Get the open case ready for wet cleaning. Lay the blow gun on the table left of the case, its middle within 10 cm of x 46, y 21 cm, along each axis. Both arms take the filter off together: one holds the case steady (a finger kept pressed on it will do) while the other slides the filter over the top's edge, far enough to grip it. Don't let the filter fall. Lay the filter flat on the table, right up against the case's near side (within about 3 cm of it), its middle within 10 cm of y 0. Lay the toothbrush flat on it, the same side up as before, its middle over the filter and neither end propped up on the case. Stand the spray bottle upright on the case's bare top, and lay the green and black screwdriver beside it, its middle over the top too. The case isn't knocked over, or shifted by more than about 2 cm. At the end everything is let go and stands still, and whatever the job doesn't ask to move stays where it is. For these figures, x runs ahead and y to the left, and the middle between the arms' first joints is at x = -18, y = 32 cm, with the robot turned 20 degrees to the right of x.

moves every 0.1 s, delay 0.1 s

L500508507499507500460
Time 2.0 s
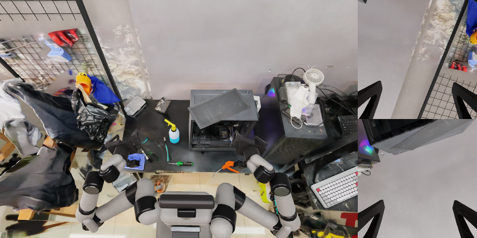C561 R565706349502538593405472514089e602751262 L440703350501535594406532489090e399754271

L499514513499514501460
L497525520497521502461
L497528523497525502481
L505535526495527504500
L512535526495527505500e494495522
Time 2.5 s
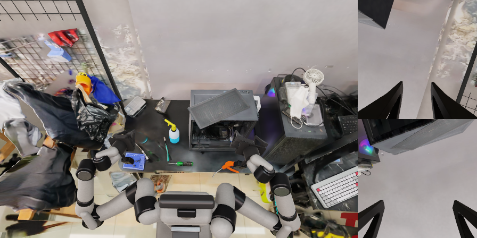C561 R565706349502538593405472514089e602751262 L441716359529543586406528519035e399755274

L522536524493526505500e493489525
L528537523490525505500
L536536518489525506500
L540535515488524507500
L542532511489522507500e493464529
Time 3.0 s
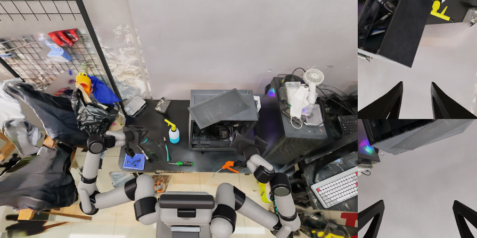C561 R565706349502538593405472514089e602751262 L455739371559559555420529553035e396749288

L542531509491521507500e494453526
L542530507492518508500
L542530505492516508500
L548527505494515509500
L555532504494514510500
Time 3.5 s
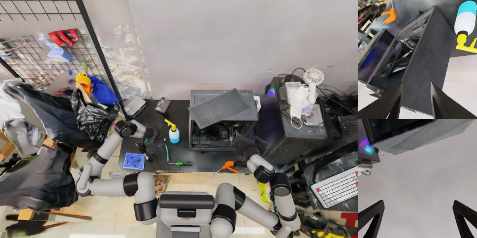C561 R565706349502538593405472514089e602751262 L475760373562576521436532570036e398734304

L560531500496510511500e535501547
L556531500498506512500e534489540
L556530495499502513500
L557530493500499512500
L557532489501497512500
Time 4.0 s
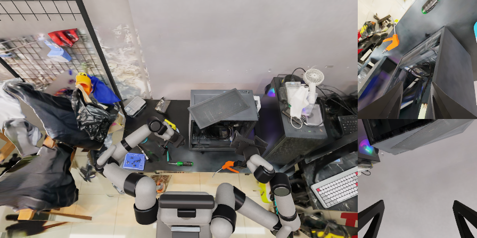C561 R565706349502538593405472514089e602751262 L501781369544589507438525574036e415734324

L555535489503495512500
L555538487503496510500
L554541486503497508500
L553545487503499505500e545540513
L552548485503501503500e545548506
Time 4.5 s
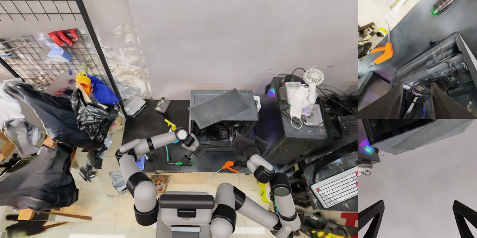C561 R565706349502538593405472514089e602751262 L527801363526595515429508570036e435738335

L550553485503503501500
L550553484504505500500
L549552486504507498500
L548551485504509497500
L541544487503508497500e539527488
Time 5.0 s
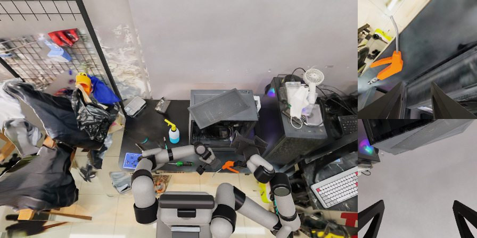C561 R565706349502538593405472514089e602751262 L548828358525595521434501575036e455758334

L535535488502507497500e534520489
L527525491502506498500
L521519493502505499500
L514508497501503499500
L508501498
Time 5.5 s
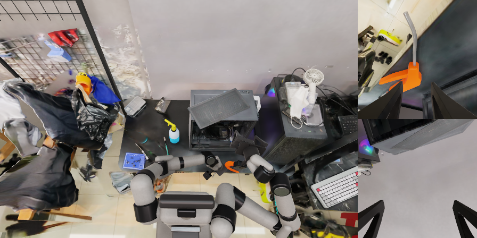C561 R565706349502538593405472514089e602751262 L561844353529593522442499581036e469765330

L503499500
hold
hold
L502515502
L502530504500502499500
L500534500
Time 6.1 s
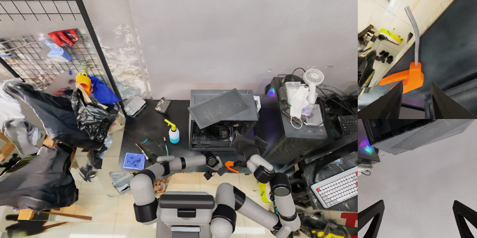C561 R565706349502538593405472514089e602751262 L562847354531593522443500582036e471765330

L501526498e517495499
L505516498e516491501
L505510501
L505502504
L503500501
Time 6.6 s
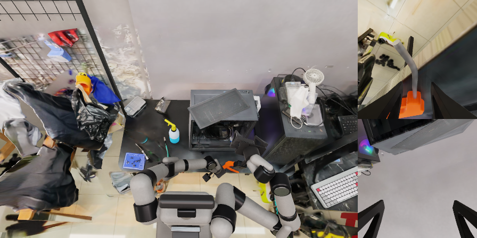C561 R565706349502538593405472514089e602751262 L561859354531593521443500582036e477765328

L502500499
hold
L501500500501501500465
L501500500501501500465
L501499500500501500479
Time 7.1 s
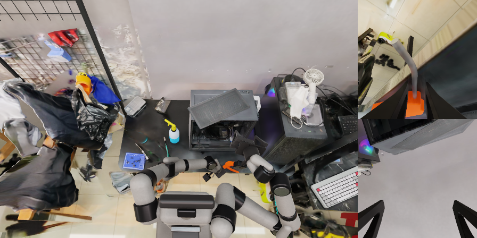C561 R565706349502538593405472514089e602751262 L562859354531593521444500583014e478765328

L501499500500500500495e503494502
L501499500500500500495e503494502
L501499501500500500495
L500491501
L500484501
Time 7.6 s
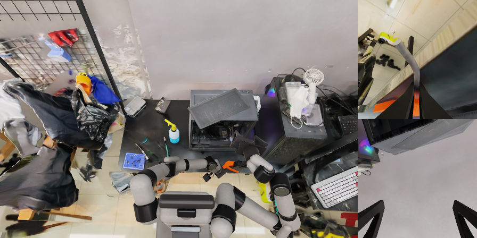C561 R565706349502538593405472514089e602751262 L562859354531593521444500583006e478763329

L503473502
L503468503
L504476503
L503489504
L501497502
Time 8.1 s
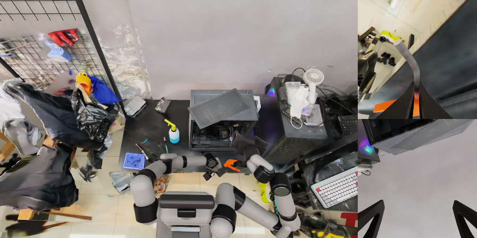C561 R565706349502538593405472514089e602751262 L562850353531593521444500583006e474761332

L502497501
L502497501
L504496501
L504496501
L503496501
L503496501
L503496501
L503496501
L503496501
L503496501
L503497501
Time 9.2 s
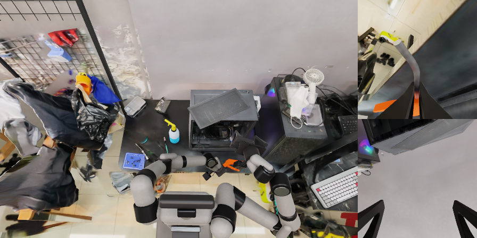C561 R565706349502538593405472514089e602751262 L561850354530593521444500583006e473760332

L502498500
hold
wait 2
L482497500500499500496
L462495499500498499496
L437497501501496500496
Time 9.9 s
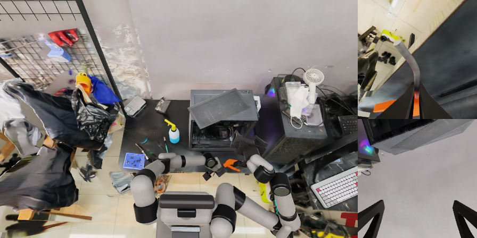C561 R565706349502538593405472514089e602751262 L560847352533592520444502583006e468759332

L420501504501494502496
L416500500500493502496
L419496499501493501496e430484485
L421494499501492501496e434482479
L421495499501492501496
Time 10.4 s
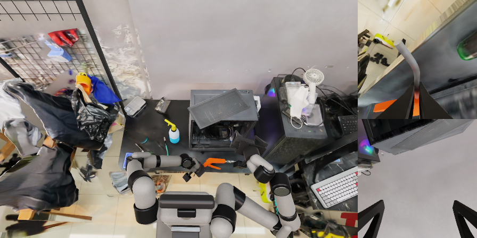C561 R565706349502538593405472514089e602751262 L525844352531592523437501577006e437752330

L421496501501491501496
L421496498500491502496
L420500494499490503496
L421501495499490502496e462475464
L422502497499489502496e467478464
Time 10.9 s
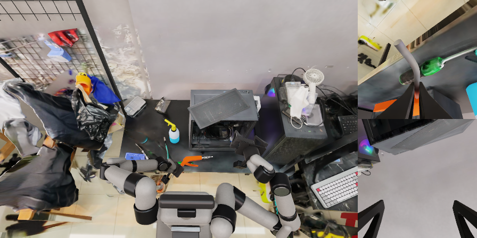C561 R565706349502538593405472514089e602751262 L489841352525593528425500567006e414739318

L422504497498488503496
L423505497497488503496
L423505501498487503496
L421506508498485504496
L420506511498483504496e489492481
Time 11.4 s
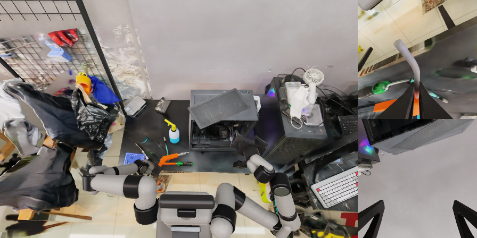C561 R565706349502538593405472514089e602751262 L453842352516595528414499550006e403729305

L429506521499481502496e492501489
L435508525498479502496
L464509541499483501496
L495506559501487498496
L526504569504493496496
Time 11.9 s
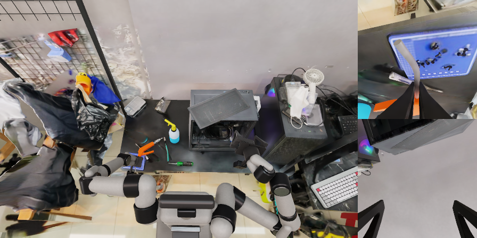C561 R565706349502538593405472514089e602751262 L423844369502595530402495520006e402731305

L536506566503496497496e523540532
L537511558501497498496e530542532
L537514556502497498496
L536519545
L535518540501499499496
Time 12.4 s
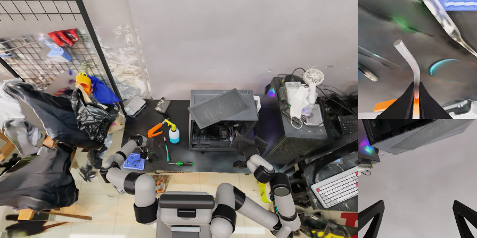C561 R565706349502538593405472514089e602751262 L440847402503593536401499512006e416748321

L523521523
L511524508
L501524499
L494522496
L497511498
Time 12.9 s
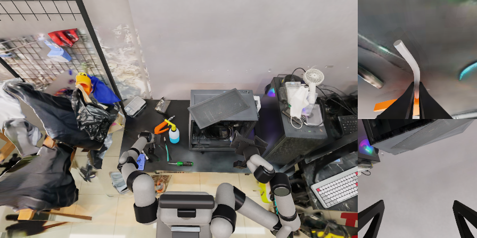C561 R565706349502538593405472514089e602751262 L448856410504593536401499512006e431756329

L501502502
hold
L497500501
L495500501
L496500501
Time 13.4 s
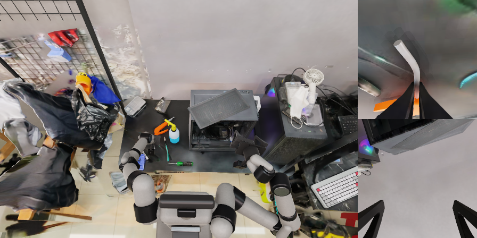C561 R565706349502538593405472514089e602751262 L448858410504593536401500511006e432757329

L495500501
L495500501
L496500501
L496500501
L496500501
L495500501
L496500501
L497500501
L497500501
L497500501
L497500501
L497500500
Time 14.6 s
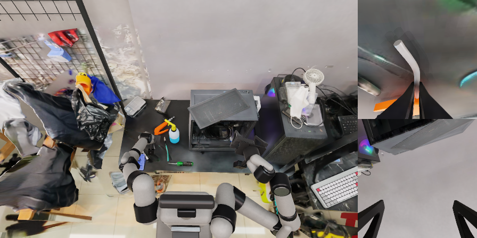C561 R565706349502538593405472514089e602751262 L448858410504593536401500512006e432757329

L497500500
hold
R500500500500500500460 L499500500500500500540
R500500500500500500460 L499500500500500500540
R500500500500500500460 L498486499500500501540
R500500500500500500460 L498473498500501501540
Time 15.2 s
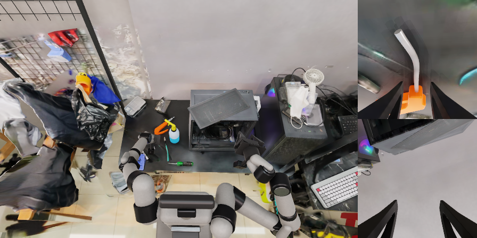C561 R565706349502538593405472514046e602751262 L448857411505593537401500512041e431756329

R500500500500500500462e500503506 L501455494496497497538
R500500500500500500478e500504507 L503447490493492493524
R505501507497500503500 L509443486490489490508
R510503514494501506500 L512443484488487488500
R515506523491501509500 L515443484487486485500
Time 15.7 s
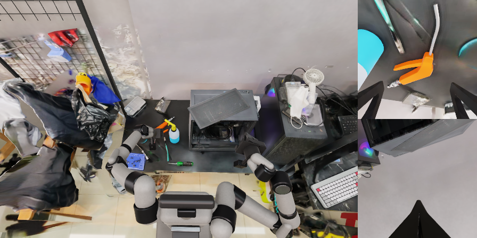C561 R566707351501541591406469515000e603751264 L454832408513595530401514498085e419745326

R516507527490501510500 L516442486487486485500
R517510529488502511500 L517444486487485485500
R517511528488502510500 L520445485487485485500e485481488
R517512529488502510500 L521447485487484486500e486484487
R519511529488502510500 L522450485486484485500
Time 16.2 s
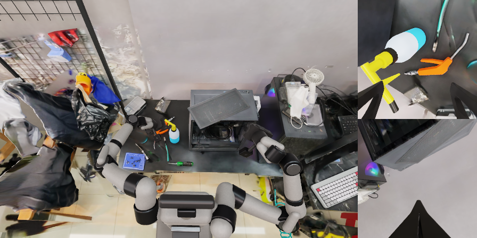C561 R575710363493555583413455523000e606744270 L465801403534593516414537466085e412731322

R519512528489503510500 L522452486486484485500
R518512527489503511500 L524449487486483486500
R518513527490503511500 L527449486485483486500
R518513527490503512500 L527451486485484486500e492486489
R516513528490503511500 L528453487485484486500e494489491
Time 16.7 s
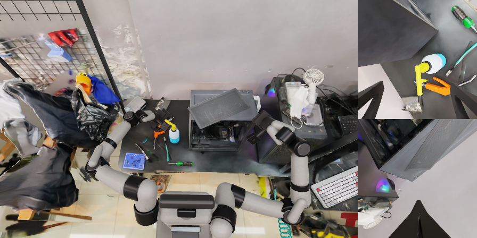C561 R585715377486567573425445536000e608736276 L478773399555583509442546432085e408721317

R515513529490503510500 L530454488485483485500
R511513530490504509500 L532457488484482486500
R508512532491505508500 L536454490485482486500
R504510534491505506500 L542459491484483486500
R503509534491505505500 L545464493484483486500e509500513
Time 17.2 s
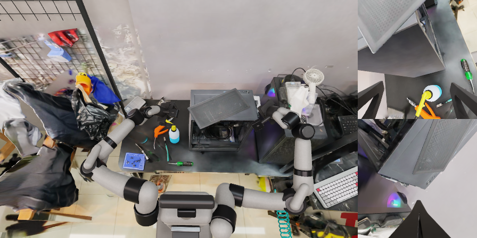C561 R593723391480576562438441552000e608726285 L493749395571570511481534408085e407714315

R500507535491506503500 L553471495484483485500e515509522
R499507536491507502500 L558475496484484485500
R497508535492508501500 L561489497482484487500
R497510535493509501500e482480532 L564490500482484487500
R496514534493510501500e481485532 L564493504483484487500
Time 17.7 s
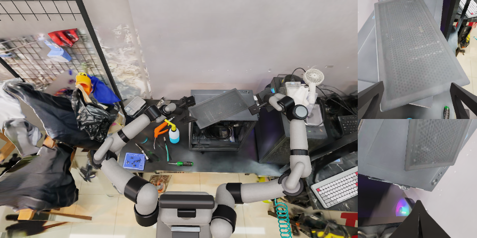C561 R595728408482584552450447568000e603713299 L518736395580556519519506402085e417718326

R497524534492511501500 L565499504483485487500e551537536
R495526531492510500500 L557504502484488489500e548536529
R496524530493511499500 L548508500485490491500
R496520524495509499500 L535508500489492494500
R495518519496507499500 L527507499492494495500
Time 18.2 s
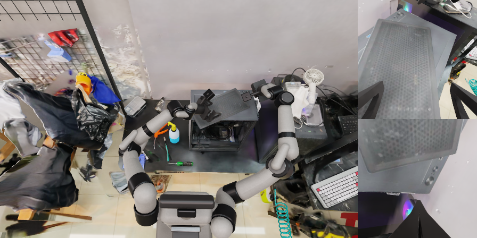C561 R595735424491589546465454582000e593707313 L544734398583548528542479412085e438730340

R498512510497504500500 L516506498495498497500
R500508504 L508506497497500499500
R501505500 L502505498
R502505500 L501506498
R501505499 L502506498
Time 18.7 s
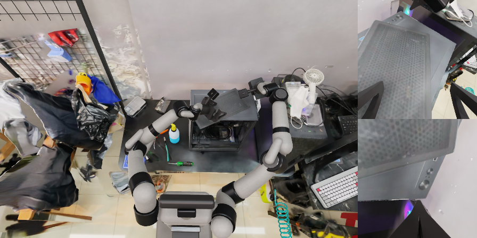C561 R594737428493590544469456584000e590707318 L549734398583547529545474414085e443732342

R501506499 L502506498
R501505499 L501506498
R500505499 L501506498
R500505500 L501506498
R500505500 L502506497
R501505499 L502506497
R501505499 L502506497
R501505499 L502505497
R500514499 L500513496
R500523499 L498520497
R500525498 L498523497
R503522498 L499520498
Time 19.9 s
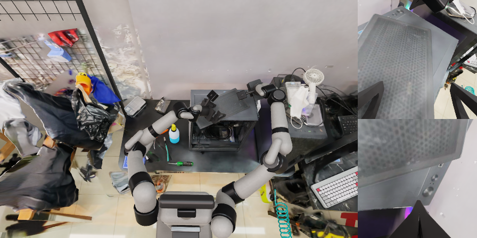C561 R593742427494590543468457585000e590708318 L549739398583548529545473415085e443733341

R501515500 L501513498
R500512501 L502512498
R500510500e501497499 L501512497e496500498
R500510499e501496499 L500511496e496499498
R500509498 L500511496
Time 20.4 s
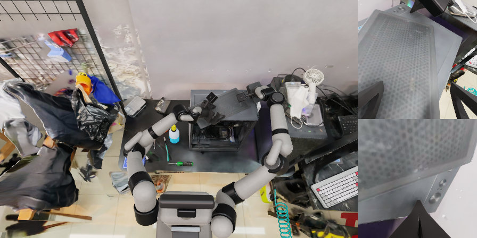C561 R594746428493589545469456584000e591709317 L549741399584546530545474415085e441735340

R501509497 L500510496497502501500
R501509497 L500510496497502500500
R500509498 L500511496
R500509498 L499511497
R501509498 L499510497
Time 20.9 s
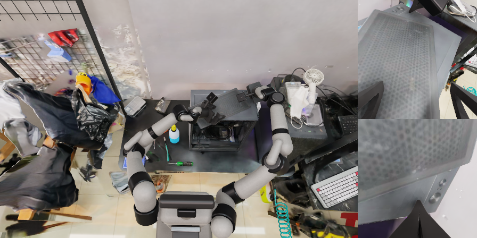C561 R594746428493589545469455584000e591708317 L549741398584545529544474414085e440735340

R501509498 L499511497
R501509498 L500511497
R501509498 L500510497
R502509498 L499511497
R501509498 L499511497
R502507498 L490507495
R502506498 L482504492
R502506498 L473506492
R502506498 L470507492
R502506498 L470507492
R502506498 L471507492
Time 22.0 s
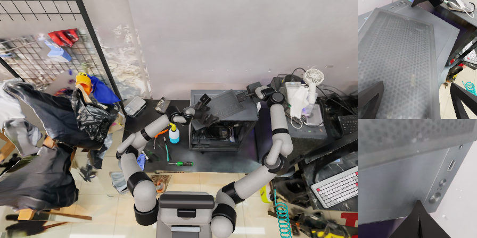C561 R594746428493589545469455584000e591708317 L539741395584546529544473414085e433735337

R502506498 L475507492e477495487
R501506498e499494500 L479507493e480494488
R501506498e499493500 L488499496
R501505498 L497492496
R501506498 L500483497
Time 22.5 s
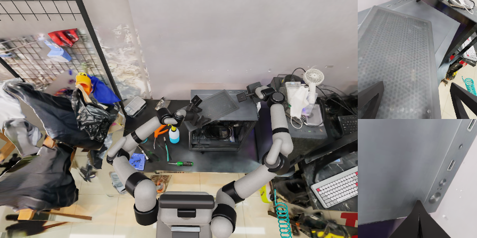C561 R594746428493589545470455584000e591707317 L530741393584547528544472415085e424732333

R501506498 L500475500
R501506498 L499483502
R501506498 L501494500
R501506498 Le499496499
R501505498 L500502499
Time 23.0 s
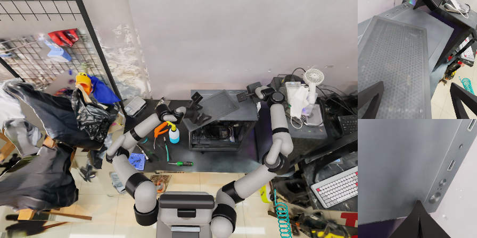C561 R594746428493589545469455584000e591706317 L530734393584547528544473414085e425728333

R501505498
R501505498
R501505498
R501505498
R501505499
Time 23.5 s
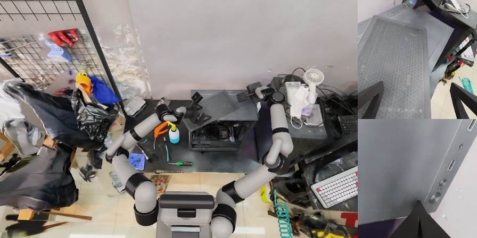C561 R594746428493589545469455584000e591706317 L530734393584547528544473414085e424728333

R501505499
R501505498
R501505498
R501505499
R500505499 L500497497497505503461
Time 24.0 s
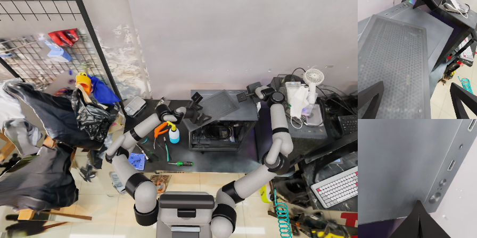C561 R594746428493589545469455584000e591706317 L530734393584547528544472415085e425727333

R501505498 L499493494493511506461
R501505498 L498485488488515510475
R501505498 L500477482485517512495
R500505499 L503472474482510513500
R500505498 L506472466481503514500
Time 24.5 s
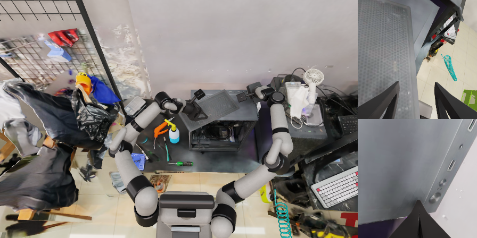C561 R594746428493589545469455584000e591706317 L528731387579562499532457415045e431715335

R501505498 L511484465489496507500
R500505498 L512495473499490500500e486458471
R500505499 L509505483507486488500e462483468
R500505499 L506506491513485479500
R501505499 L508506488508484473500
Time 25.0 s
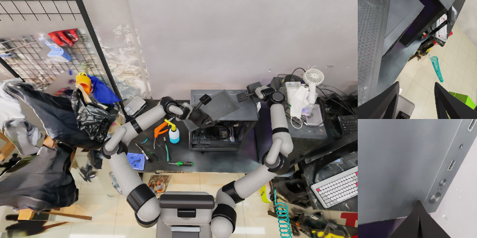C561 R594746428493589545469455584000e591706317 L535725373582557503538449423045e429699328

R501505499 L507514489502483474500
R501505499 L509507491498482475500
R501505499 L512502490496481475500e491526497
R501505498 L511503492493481475500e499526503
R501505499 L511504492492482475500
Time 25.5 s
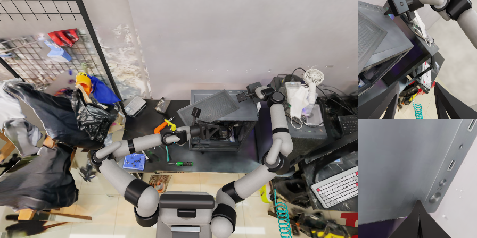C561 R594746428493589545469455584000e591706317 L540727370593514534534431436045e416714323

R501505499 L504508496494481475500
R501505499 L499516493494482475500e515540512
R501505499 L485521494494480476500e514535507
R501505498 L477519494495479477500
R501505499 L474525497490480479500
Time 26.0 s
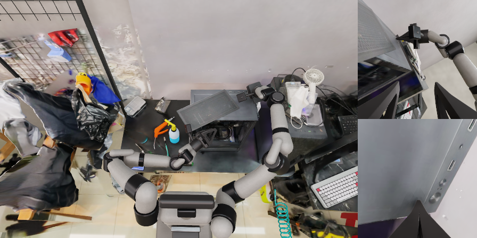C561 R594746428493589545469455584000e591706317 L536734369573483566520413455045e421731327

R501505499 L476532500484482480500
R501505499 L485526508479484483500e518530504
R501505498 L493521515475487485500e522520508
R501505499 L499503517480488490500
R501505499 L499492518484487494500
